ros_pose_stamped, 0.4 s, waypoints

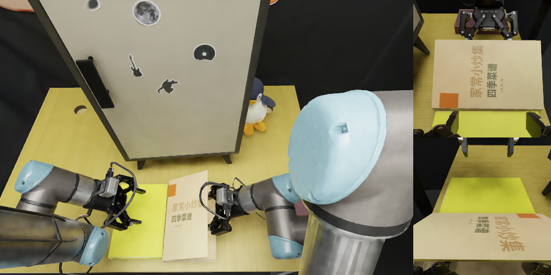R 314 16 101, -1 71 -71, 100 1 0, 85. L 314 200 160, 0 -64 -77, -100 -1 0, 87. Camera 83 -2 918, 53 1 -84, 1 -100 -1
right_pose: {position: {x: 0.3141, y: 0.0160, z: 0.1015}, orientation: {x: -0.652, y: -0.655, z: -0.269, w: 0.272}}
right_gripper: {position: 0.0854}
left_pose: {position: {x: 0.3145, y: 0.1998, z: 0.1598}, orientation: {x: 0.667, y: -0.662, z: 0.243, w: 0.241}}
left_gripper: {position: 0.0870}

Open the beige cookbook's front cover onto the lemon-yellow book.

right_pose: {position: {x: 0.3140, y: 0.0360, z: 0.1315}, orientation: {x: -0.651, y: -0.656, z: -0.269, w: 0.270}}
right_gripper: {position: 0.0852}
left_pose: {position: {x: 0.3149, y: 0.1994, z: 0.1594}, orientation: {x: 0.666, y: -0.663, z: 0.243, w: 0.242}}
left_gripper: {position: 0.0875}
